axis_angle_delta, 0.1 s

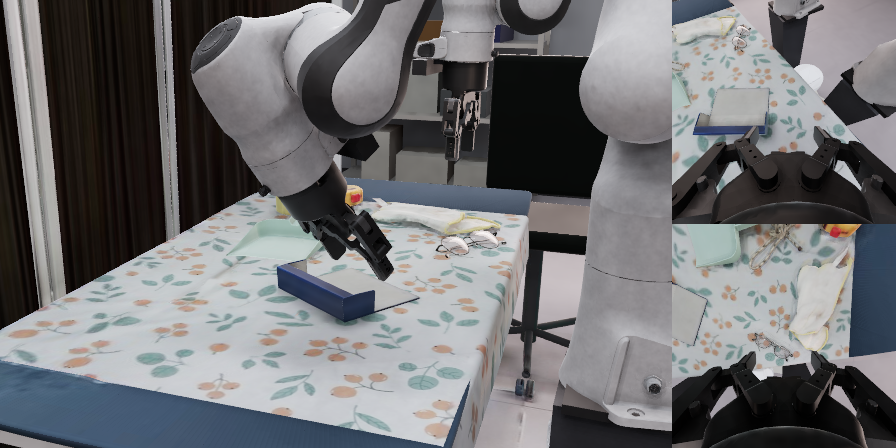R 299 -200 161, 2 0 -100, -6 -100 0, 85. L 315 244 102, -29 -50 -82, -86 51 0, 85. Camera 15 1061 406, 36 -89 -28, -93 -38 0

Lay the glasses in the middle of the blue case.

right position: -0.9 0.7 -3.0; rotation: -0.02 0.04 1.00 14.4
left position: -0.1 0.0 -0.1; rotation: 0.50 0.84 -0.20 0.2
